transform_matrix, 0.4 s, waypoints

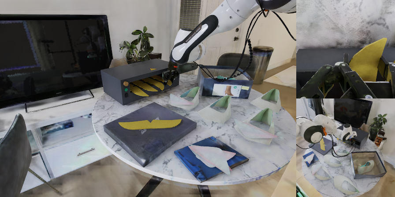R 814 -90 69, 34 -2 -94, 5 100 0, 50. Camera 144 627 445, 69 -56 -45, -64 -77 -2
matrix: -0.939 0.051 0.341 0.814 0.049 0.999 -0.015 -0.090 -0.341 0.002 -0.940 0.069; gripper: 0.050

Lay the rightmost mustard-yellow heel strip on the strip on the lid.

matrix: -0.940 0.051 0.337 0.742 0.047 0.999 -0.020 -0.088 -0.337 -0.003 -0.941 0.195; gripper: 0.010
